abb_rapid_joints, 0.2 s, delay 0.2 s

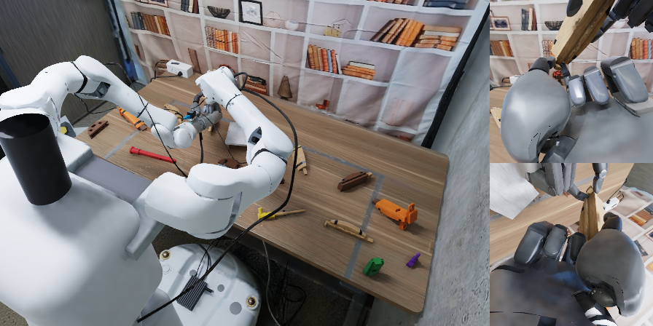R joints 7 -13 -65 -89 56 -59 -41, 668 160 268, 17 71 -68, -80 51 33, 57, tips -67 -132 233, -66 -203 232, -28 -136 138, -7 -141 132, 7 -152 120. L joints -27 36 130 -101 120 -21 -63, 660 210 208, 69 43 58, 70 -61 -38, 11, tips -59 157 216, -61 179 218, -32 148 126, -15 158 120, 5 162 111. Camera -231 -439 965, 60 31 -73, 46 -89 0
T_ROB_R: MoveAbsJ [6.9,-12.7,-64.9,-89.3,55.5,-58.9,-40.8], vmax, fine, tool0;
T_ROB_R: g_MoveTo 57.5;
T_ROB_R: Set_thumb [-66.7,-131.5,233.1];
T_ROB_R: Set_index [-66.4,-202.9,232.2];
T_ROB_R: Set_middle [-28.2,-136.2,137.6];
T_ROB_R: Set_ring [-6.8,-141.0,132.5];
T_ROB_R: Set_little [6.9,-152.1,120.4];
T_ROB_L: MoveAbsJ [-27.0,35.6,129.6,-100.7,119.9,-20.7,-63.5], vmax, fine, tool0;
T_ROB_L: g_MoveTo 10.6;
T_ROB_L: Set_thumb [-58.8,156.9,216.5];
T_ROB_L: Set_index [-60.8,178.5,218.1];
T_ROB_L: Set_middle [-31.8,148.4,125.6];
T_ROB_L: Set_ring [-15.2,157.6,120.2];
T_ROB_L: Set_little [4.6,161.8,111.0];

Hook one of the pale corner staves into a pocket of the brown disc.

T_ROB_R: MoveAbsJ [7.0,-12.4,-65.2,-88.8,55.3,-58.1,-40.1], vmax, fine, tool0;
T_ROB_R: g_MoveTo 0.0;
T_ROB_R: Set_thumb [-61.4,-142.4,231.9];
T_ROB_R: Set_index [-61.1,-189.6,231.8];
T_ROB_L: g_MoveTo 0.0;
T_ROB_L: Set_index [-60.6,178.1,218.0];
